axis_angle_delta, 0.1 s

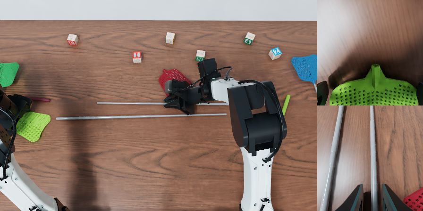R 403 -29 13, 1 84 -55, 100 -2 0, 21. L 334 475 16, 1 7 -100, 94 -34 -1, 90. Camera 3 -16 893, 41 2 -91, 1 -100 -2

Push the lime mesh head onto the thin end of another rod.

right rotation: 0.78 -0.60 0.20 0.1; gripper: 2.0
left position: 0.3 -0.2 0.1; rotation: 0.43 -0.74 -0.52 0.8; gripper: 9.1
